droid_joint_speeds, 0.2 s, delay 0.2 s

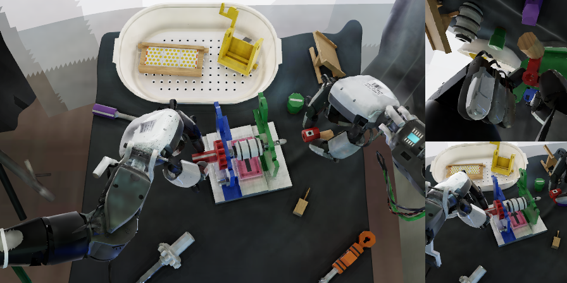R joints -39 -59 74 -10 26 -21, 475 -112 74, -22 71 -67, -94 -33 -5, 18, tips 16 96 79, 17 51 83, 20 76 14, 36 76 4, 53 77 -6. L joints 33 -61 40 -81 -52 93, 416 73 83, 24 -91 -34, 95 29 -10, 17, tips 43 -92 60, 38 -47 63, 22 -65 6, 36 -66 -10, 51 -64 -22. Camera 148 15 843, 36 5 -93, 8 -100 -2

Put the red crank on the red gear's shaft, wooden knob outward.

[0.01, 0.00, -0.01, 0.00, 0.00, -0.05, 1.00, 0.000, 0.000, 0.000, 0.000, 0.000, 0.000, 0.000, 0.000, 0.000, 0.000, 0.000, 0.000, 0.000, 0.000, 0.000, 0.00, 0.00, 0.00, 0.00, 0.00, 0.00, 1.00, 0.000, 0.000, 0.000, 0.000, 0.000, 0.000, 0.000, 0.000, 0.000, 0.000, 0.000, 0.000, 0.000, 0.000, 0.000]
